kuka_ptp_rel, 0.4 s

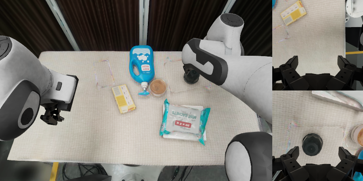R joints -4 24 5 -110 -1 134 117, 624 -237 144, 0 3 -100, -33 94 3, 85. L joints -1 -42 0 -153 0 113 45, 334 250 326, 3 1 -100, -100 1 -3, 85. Camera 184 -12 897, 37 5 -93, 13 -99 0

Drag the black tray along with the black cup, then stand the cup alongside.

R: PTP_REL {A1 0.69, A2 1.86, A3 -0.75, A4 1.39, A5 0.35, A6 0.87, A7 3.84}
